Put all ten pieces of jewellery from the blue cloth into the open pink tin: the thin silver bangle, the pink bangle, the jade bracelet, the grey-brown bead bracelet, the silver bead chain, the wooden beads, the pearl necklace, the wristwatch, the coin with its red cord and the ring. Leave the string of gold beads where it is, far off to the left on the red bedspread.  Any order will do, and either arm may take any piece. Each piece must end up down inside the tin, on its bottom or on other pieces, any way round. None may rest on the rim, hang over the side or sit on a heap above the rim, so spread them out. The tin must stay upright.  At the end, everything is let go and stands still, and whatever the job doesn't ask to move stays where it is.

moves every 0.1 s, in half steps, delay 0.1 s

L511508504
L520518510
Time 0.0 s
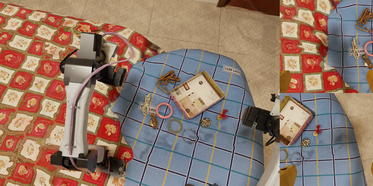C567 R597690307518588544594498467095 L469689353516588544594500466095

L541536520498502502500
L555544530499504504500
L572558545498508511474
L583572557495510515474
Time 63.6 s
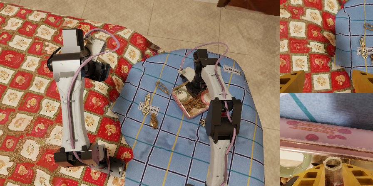C567 R562764363501600502576498565021 L459689356516588545594500466058

R499510496498498500511
R499508494498498500506
R499508494
R499508494
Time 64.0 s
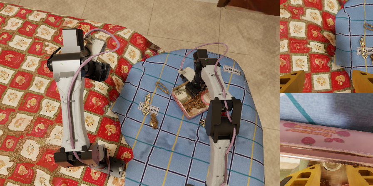C567 R562764364501600502576498565032 L459689356516588545594500466058

R499508494
R498492492
R498474492
R493442493
R485410497500496502500
R454386505507494503500
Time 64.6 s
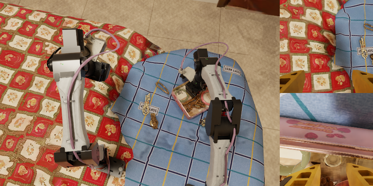C567 R562760364501600501576499565032 L459689356516588545594500466058

R425376503507492505500
R382398501507490507516
R349422502508490509516
R348474496504492507509
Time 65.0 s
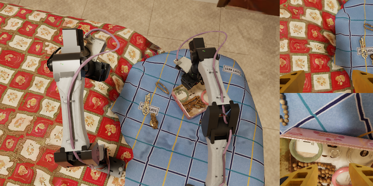C567 R548743368498599510572494569047 L459689356516588545594500466058

R364514495499496506500
R399550496499500504500
R423562501
R450562506505504503500
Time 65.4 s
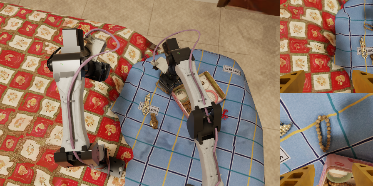C567 R529747367495599509568496573047 L459689356516588545594500466058

R468562513507504503500
R484556511505504503500
R489538515509504502500
R489520515509502502500
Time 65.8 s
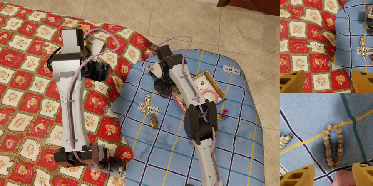C567 R526757367495600509569497573047 L459689356516588545594500466058

R491510508507502503500
R491496508
R491494506
R493492504
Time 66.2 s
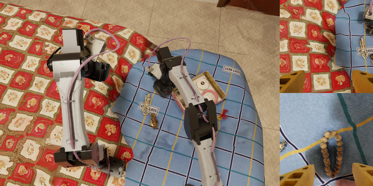C567 R525760368495599511569496572047 L459689356516588545594500466058

R492492502
R494492501
R494492499
R494492499
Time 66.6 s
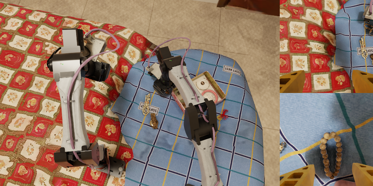C567 R525760368494599511569496572047 L459689356516588545594500466058

R494492499
R494492499
R494492499
R494492499
R494492499
R494492499
R494490499
R494490499
R494492499
R494492499
R494492499
R494492499
R494490499
R494492499
R494492499
R494492499
R494498499
R494506499500502500500
R494514499
R493522497
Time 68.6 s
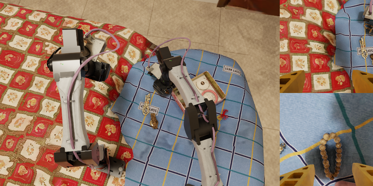C567 R525760368494599511570496572047 L459689356516588545594500466058

R493530497
R495536497
R494530499
R494528499
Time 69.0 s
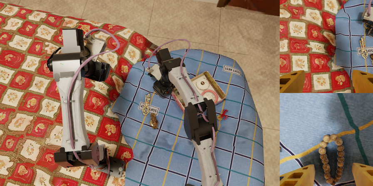C567 R525763368494599511570496571047 L459689356516588545594500466058

R494522499500500500495
R494516499500500500495
R494512499500500500494
R493510497500500500494
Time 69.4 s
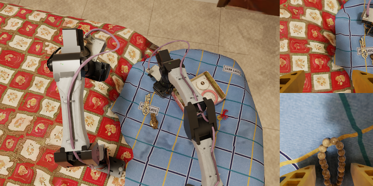C567 R525765368494599512570496571042 L459689356516588545594500466058

R495510497500500500494
R495510497500500500494
R496510499500502498494
R498510498502502498494
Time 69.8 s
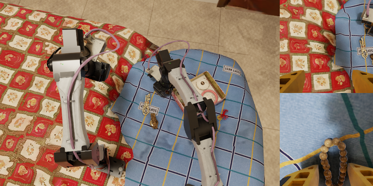C567 R524765368493599511570497571033 L459689356516588545594500466058

R498510500502502498494
R498510500502500498494
R498510498502500498494
R498510498502500498494
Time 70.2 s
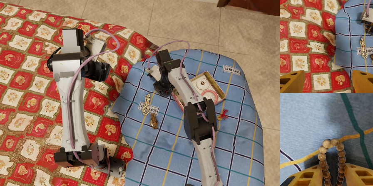C567 R524765368493599511570497571027 L459689356516588545594500466058

R498510498502500498495
R498510498502500498495
R496484499502500498507
R492458500
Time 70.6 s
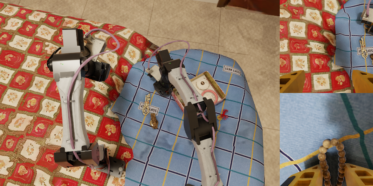C567 R524765368493599511570497571026 L459689356516588545594500466058

R490424500499502496500
R486394503499504496500
R509376496499506496500
R538380478494508493500
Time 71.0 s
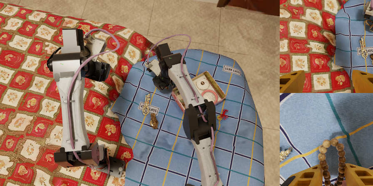C567 R522750373491598517571494570026 L459689356516588545594500466058

R595422456485510489500
R635452452481512486500
R662482455474514485500
R659476468479510486500
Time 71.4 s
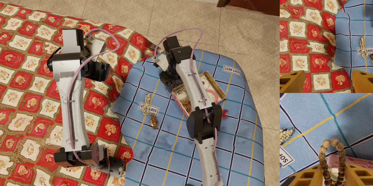C567 R533743368495599509574498567026 L459689356516588545594500466058

R628478476490504490500
R602492477494498491500
R569516476494494493500
R547518489503492493500
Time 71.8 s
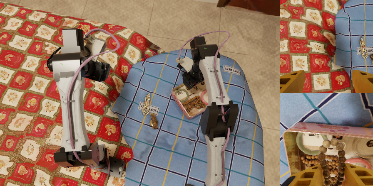C567 R557748363499600496580504560026 L459689356516588545594500466058

R527506505511492494500
R517498513515494495500
R510480518515494495500
R507470515515496495500
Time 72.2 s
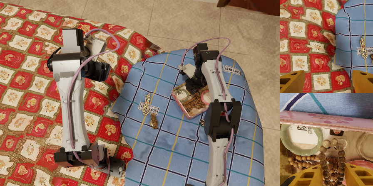C567 R559755361499600495579504562026 L459689356516588545594500466058

R507462513513496495500
R508462509511496496500
R507462505509496496500
R505462503509496496500
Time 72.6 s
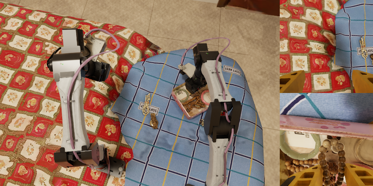C567 R559755363499600497579503562026 L459689356516588545594500466058

R505462503509496496500
R505462503507496496500
R507462503507496496500
R507462503507496496500
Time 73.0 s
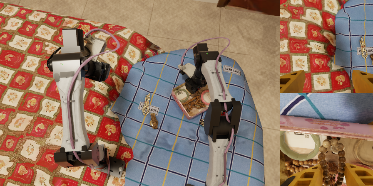C567 R559755363499600497578502562026 L459689356516588545594500466058

R505462503507496496500
R504462501507496496500
R504462501507496496500
R505462503507496496500
R505462503507496496500
R506462501507496496500
R505462503507496496500
R504462501507496496500
R505462503507498496500
R505462503507498496500
R505462503507498496500
R504462501507498496500
R504462501507498496500
R506464501507498496500
R506468501505498495500
R506474499505498495500
R504476499503498495500
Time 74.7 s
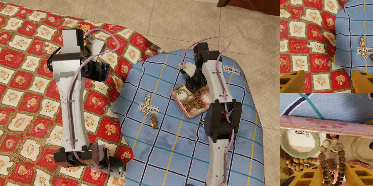C567 R560753363500600499578501562026 L459689356516588545594500466058

R506476499504498497500
R506476499
R506484501504498497500
R505492503505498497500
R505516503505498497500
R507542503504496497500
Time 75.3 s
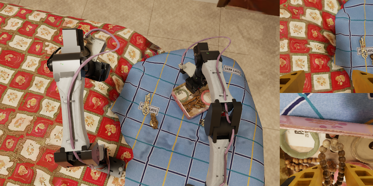C567 R560754363500600499578501562026 L459689356516588545594500466058

R507540505505498497500
R506528511507498496500
R507520513507498496500
R506516511505498497500
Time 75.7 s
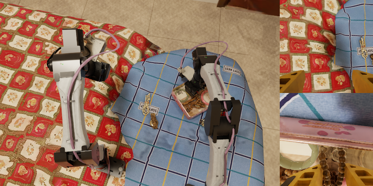C567 R560761363500600499578500563026 L459689356516588545594500466058

R503518505
R502518502
R502518500500498500514
R502516498500498500511
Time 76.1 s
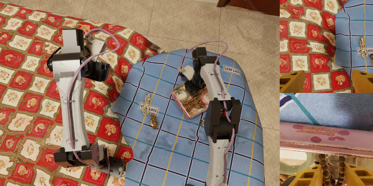C567 R560762364501600501578499563031 L459689356516588545594500466058

R501512496500498500506
R501510496
R502506498
R499504496
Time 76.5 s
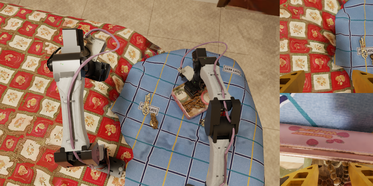C567 R561763364501600501578498562038 L459689356516588545594500466058

R499488494
R499472494
R489442486498502500500
R477414478498508500500
R446400456500520502520
